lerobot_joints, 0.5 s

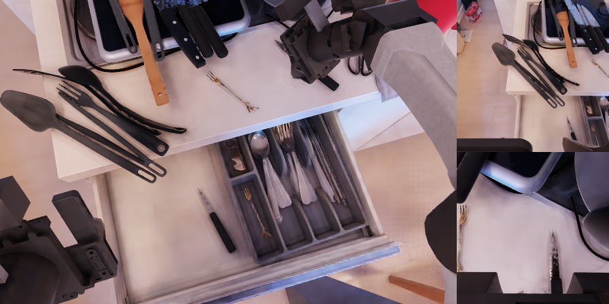R joints -2 143 124 -43 -19 -26, 560 -179 202, 45 31 -84, 52 -85 -4, 25. L joints 0 73 71 -42 -1 -1, 335 218 395, 71 3 -70, 4 -100 0, 74. Camera 287 39 792, 25 -6 -97, -25 -97 0
{"right_j1.pos": -2.0, "right_j2.pos": 142.9, "right_j3.pos": 124.5, "right_j4.pos": -43.5, "right_j5.pos": -18.6, "right_j6.pos": -26.2, "right_grip.pos": 33, "left_j1.pos": -0.5, "left_j2.pos": 73.3, "left_j3.pos": 70.8, "left_j4.pos": -41.9, "left_j5.pos": -1.1, "left_j6.pos": -0.7, "left_grip.pos": 100}

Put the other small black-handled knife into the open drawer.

{"right_j1.pos": -5.1, "right_j2.pos": 139.8, "right_j3.pos": 121.4, "right_j4.pos": -40.4, "right_j5.pos": -20.3, "right_j6.pos": -30.9, "right_grip.pos": 40, "left_j1.pos": -0.5, "left_j2.pos": 73.3, "left_j3.pos": 70.8, "left_j4.pos": -41.9, "left_j5.pos": -1.1, "left_j6.pos": -0.7, "left_grip.pos": 100}
